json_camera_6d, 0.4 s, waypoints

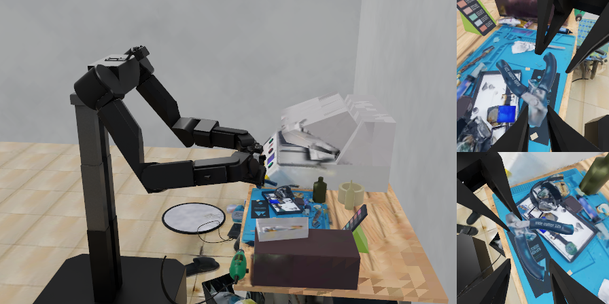R 106 111 1798, 34 47 81, 86 19 -47, 43. L 113 105 1873, 22 78 -59, -97 10 -24, 19. Camera 846, 0 -94 -34
{"right": {"position": [0.106, 0.111, 1.798], "rotation": [0.376, -0.861, 0.342, 0.861, 0.188, -0.473], "gripper": 0.043}, "left": {"position": [0.113, 0.105, 1.873], "rotation": [0.126, -0.619, -0.775, -0.966, 0.100, -0.237], "gripper": 0.019}}

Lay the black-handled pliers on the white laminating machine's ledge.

{"right": {"position": [0.108, 0.107, 1.787], "rotation": [0.474, -0.814, 0.336, 0.792, 0.228, -0.566], "gripper": 0.044}, "left": {"position": [0.119, 0.059, 1.926], "rotation": [0.260, -0.642, -0.722, -0.858, 0.189, -0.477], "gripper": 0.007}}
